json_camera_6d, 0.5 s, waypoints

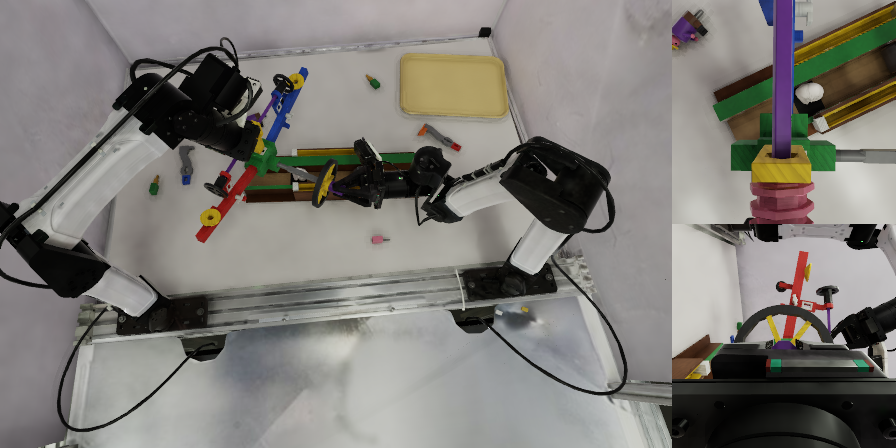R 6 -73 779, -100 8 -1, -2 -36 -93, 21. L -171 -156 722, 19 -3 98, 91 37 -16, 18. Camera 885, -2 -36 -93
{"right": {"position": [0.006, -0.073, 0.779], "rotation": [0.078, 0.929, -0.362, -0.016, -0.362, -0.932], "gripper": 0.021}, "left": {"position": [-0.171, -0.156, 0.722], "rotation": [0.361, -0.927, -0.101, 0.913, 0.373, -0.163], "gripper": 0.018}}

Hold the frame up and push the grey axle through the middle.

{"right": {"position": [-0.006, -0.080, 0.782], "rotation": [0.072, 0.926, -0.370, -0.020, -0.370, -0.929], "gripper": 0.000}, "left": {"position": [-0.164, -0.152, 0.720], "rotation": [0.366, -0.924, -0.108, 0.903, 0.381, -0.198], "gripper": 0.000}}
